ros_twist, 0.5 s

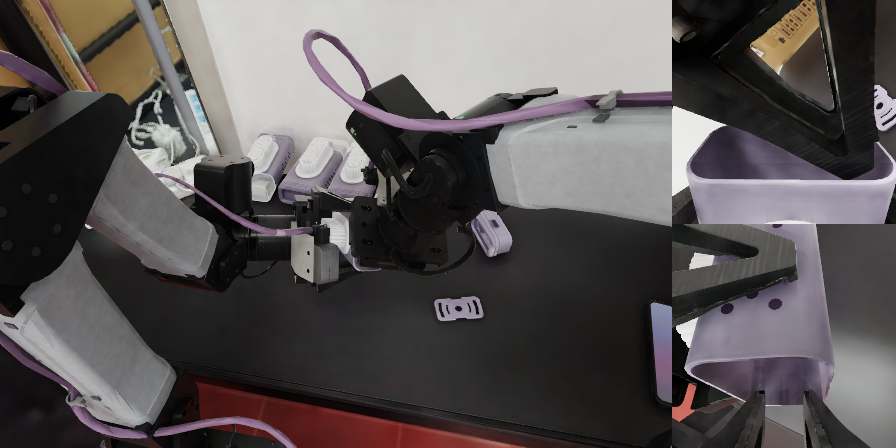R 229 41 137, 21 38 -90, 21 -92 -33, 19. L 266 56 128, 25 -95 -19, -62 -1 -78, 72. Camera -81 0 562, 64 17 -75, 16 -98 -8

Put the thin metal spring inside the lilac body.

right_twist: {linear: {x: -0.019, y: -0.038, z: 0.049}, angular: {x: -0.06, y: 0.04, z: -0.12}}
right_gripper: {position: 0.020}
left_twist: {linear: {x: 0.000, y: 0.000, z: 0.000}, angular: {x: 0.00, y: 0.00, z: 0.00}}
left_gripper: {position: 0.031}
